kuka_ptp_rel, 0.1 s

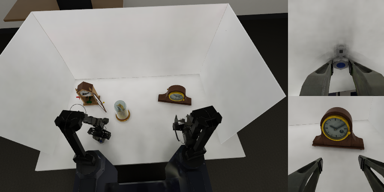R joints 12 8 91 13 -80 2, 251 -284 149, 94 -2 -33, -2 -100 0, 66. L joints -9 14 58 3 33 6, 165 274 13, -26 9 -96, -32 -95 0, 27. Camera -163 -31 1092, 53 -1 -85, -6 -100 -2

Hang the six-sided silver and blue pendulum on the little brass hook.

R: GRIP(66.4)
L: PTP_REL {A1 0.19, A2 -2.74, A3 -0.37, A4 0.33, A5 2.44, A6 0.13}
L: GRIP(16.7)
